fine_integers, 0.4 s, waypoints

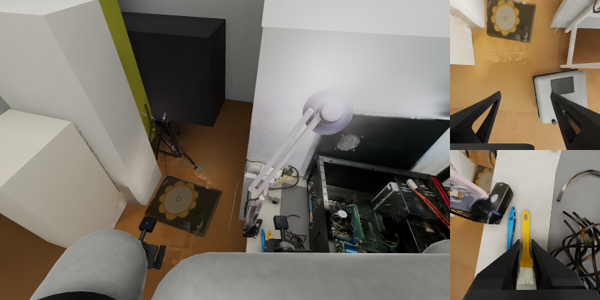R 327 -116 21, 47 9 -88, 2 -100 -9, 20. L 297 317 37, 33 -6 -94, -17 -99 1, 89. Base. Camera 65 62 790, 70 0 -72, 0 -100 1
32655,-11635,2120,-29580,-38,-7382,2027,29714,31713,3693,30494,-2584,5301,8928,0,0,0

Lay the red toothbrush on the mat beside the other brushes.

33476,-12664,8392,-29594,-65,-6835,1974,29695,31713,3675,30493,-2581,5293,8928,0,0,0
